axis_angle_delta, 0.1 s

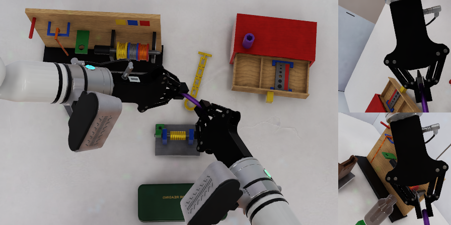R 380 -17 133, 78 41 -48, 63 -49 60, 8. L 407 25 140, 19 -81 -56, -46 43 -78, 9. Camera 157 26 916, 26 2 -96, 7 -100 0

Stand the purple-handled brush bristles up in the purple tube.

right position: 0.0 0.0 0.0; rotation: -0.81 -0.50 0.31 0.1; gripper: 0.0
left position: 0.0 0.0 0.0; rotation: -0.23 0.81 0.54 0.1; gripper: 1.7
